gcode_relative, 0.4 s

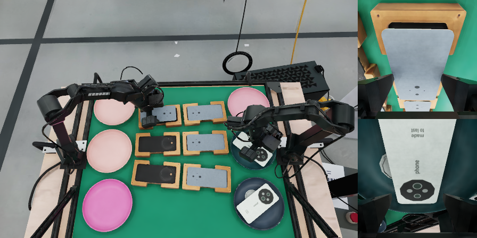R 14 -333 46, -28 -31 -91, 73 -68 0, 79. L 195 107 54, 2 -42 -91, 100 7 -1, 73. Camera -274 -6 989, 42 1 -91, -1 -100 -2

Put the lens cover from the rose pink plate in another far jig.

T1 G91 G1 X-0.2 Y-0.5 Z-3.6 A0.0 B0.0 C0.0 S79.8
T2 G91 G1 X1.0 Y1.3 Z-3.2 A-0.1 B0.2 C0.2 S33.1
